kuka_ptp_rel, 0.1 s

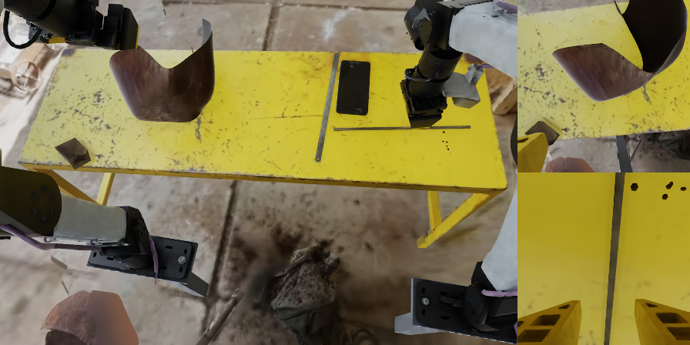R joints 19 116 88 -62 1 96, 361 -190 51, 1 -2 -100, -98 -22 0, 36. L joints 12 78 97 -84 5 11, 275 355 294, 44 1 -90, 0 -100 -1, 94. Camera -108 -14 699, 41 16 -90, 18 -98 -9

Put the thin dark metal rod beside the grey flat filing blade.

R: PTP_REL {A1 0.00, A2 0.37, A3 0.06, A4 0.40, A5 -0.34, A6 0.92}
R: GRIP(35.7)
